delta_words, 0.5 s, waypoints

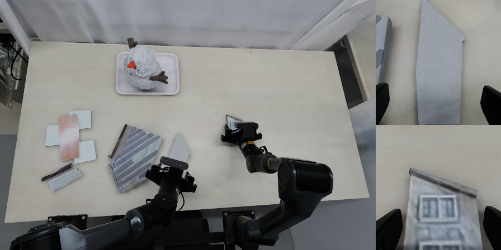R 315 855 225, -5 69 72, 100 0 7, 77. L 49 770 39, 14 87 46, 96 0 -29, 91. Camera 871, 12 96 26, 99 -13 0

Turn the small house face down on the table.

R up 2 away 4 tipaway 0 close 9 L right 5 up 11 tipaway 1 cw 1 open 2
